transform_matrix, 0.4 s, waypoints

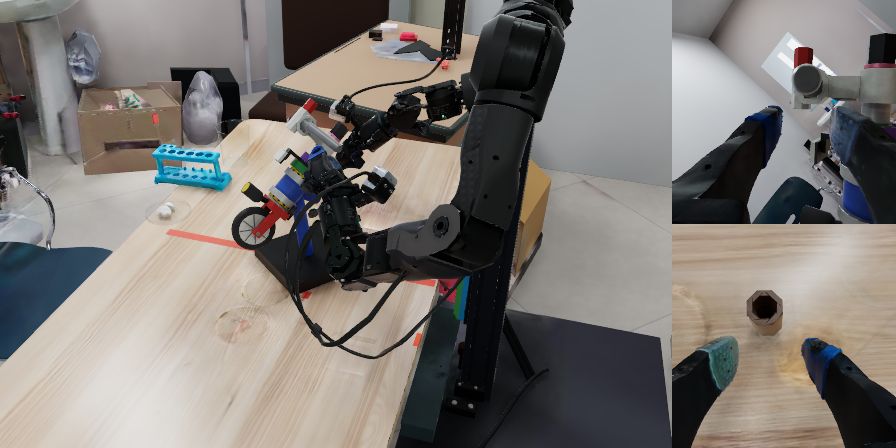R 363 -238 71, 71 0 -70, 0 -100 1, 39. L 279 77 258, 48 -76 44, -28 -60 -75, 29. Camera -55 1004 776, 27 -79 -55, -95 -32 0
right matrix: 0.703 0.005 0.711 0.363 0.009 -1.000 -0.002 -0.238 0.711 0.008 -0.703 0.071; gripper: 0.039
left matrix: -0.833 -0.280 0.478 0.279 -0.236 -0.602 -0.763 0.077 0.501 -0.748 0.435 0.258; gripper: 0.029

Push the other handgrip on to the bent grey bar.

right matrix: 0.711 0.013 0.703 0.387 0.008 -1.000 0.010 -0.233 0.703 -0.002 -0.711 0.040; gripper: 0.040
left matrix: -0.833 -0.279 0.478 0.279 -0.237 -0.601 -0.763 0.077 0.500 -0.749 0.435 0.258; gripper: 0.030
